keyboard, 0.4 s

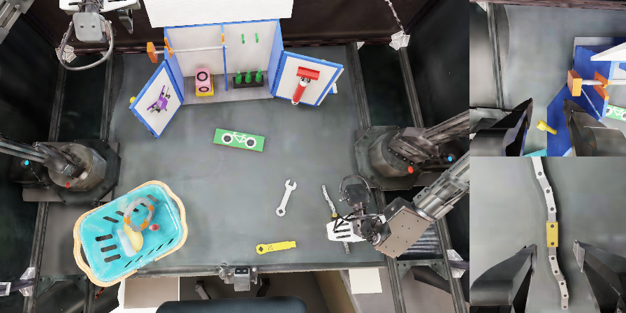R 299 773 12, -3 97 24, 99 -1 14, 34. L -271 521 446, 1 100 0, 100 -1 9, 32. Camera 814, -1 97 25, 100 1 0

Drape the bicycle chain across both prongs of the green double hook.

R> f14 w3 e1
